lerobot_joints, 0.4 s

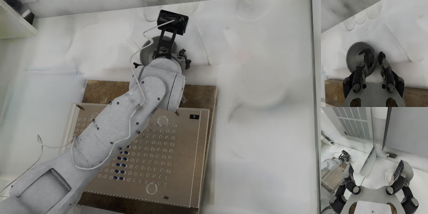R joints -60 -21 119 -101 0 -13 75, 459 -448 461, 87 37 -32, 38 -92 -3, 120. L joints 46 -92 -43 -71 90 31 -64, 576 33 27, 73 9 -68, -16 -94 -30, 20. Camera 153 -199 759, 32 31 -89, 11 -95 -29
{"right_j1.pos": -59.9, "right_j2.pos": -21.2, "right_j3.pos": 119.3, "right_j4.pos": -100.5, "right_j5.pos": 0.0, "right_j6.pos": -12.7, "right_j7.pos": 74.5, "right_grip.pos": 100, "left_j1.pos": 46.4, "left_j2.pos": -92.3, "left_j3.pos": -43.3, "left_j4.pos": -70.9, "left_j5.pos": 89.9, "left_j6.pos": 30.8, "left_j7.pos": -63.8, "left_grip.pos": 17}

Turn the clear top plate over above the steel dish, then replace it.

{"right_j1.pos": -59.9, "right_j2.pos": -21.2, "right_j3.pos": 119.3, "right_j4.pos": -100.5, "right_j5.pos": 0.0, "right_j6.pos": -12.7, "right_j7.pos": 74.5, "right_grip.pos": 100, "left_j1.pos": 45.9, "left_j2.pos": -92.4, "left_j3.pos": -43.0, "left_j4.pos": -71.5, "left_j5.pos": 90.6, "left_j6.pos": 30.9, "left_j7.pos": -65.5, "left_grip.pos": 18}
